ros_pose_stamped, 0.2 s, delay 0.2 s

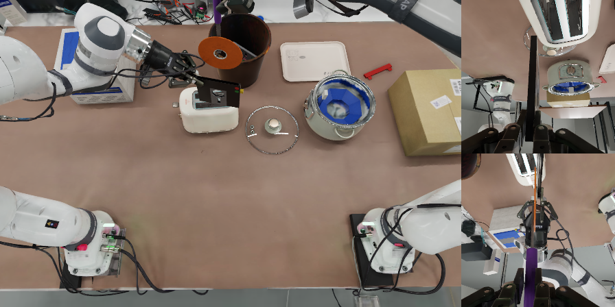R 421 33 616, 9 73 -68, -99 13 0, 16. L 420 112 341, -21 -81 -55, 97 -24 -2, 9. Camera -94 17 1061, 35 0 -94, -1 -100 -1
right_pose: {position: {x: 0.4212, y: 0.0329, z: 0.6156}, orientation: {x: -0.605, y: 0.688, z: 0.266, w: 0.302}}
right_gripper: {position: 0.0155}
left_pose: {position: {x: 0.4197, y: 0.1123, z: 0.3406}, orientation: {x: 0.689, y: 0.547, z: -0.379, w: 0.287}}
left_gripper: {position: 0.0091}

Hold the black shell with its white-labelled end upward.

right_pose: {position: {x: 0.4206, y: 0.0329, z: 0.6161}, orientation: {x: -0.605, y: 0.687, z: 0.266, w: 0.302}}
right_gripper: {position: 0.0000}
left_pose: {position: {x: 0.4316, y: 0.1023, z: 0.3439}, orientation: {x: 0.677, y: 0.557, z: -0.384, w: 0.290}}
left_gripper: {position: 0.0004}
